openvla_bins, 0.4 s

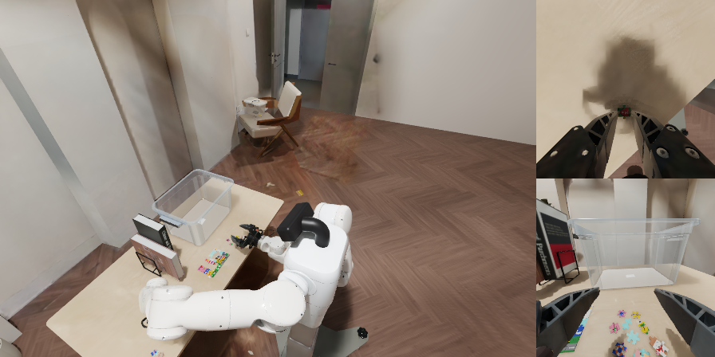R -172 287 1377, -85 -24 46, 52 -49 70, 86. L -398 617 1056, 1 79 61, 97 -16 19, 18. Camera 1169, 0 -79 -61

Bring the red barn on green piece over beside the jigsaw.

128 128 128 128 128 128 255 149 102 155 128 157 152 45
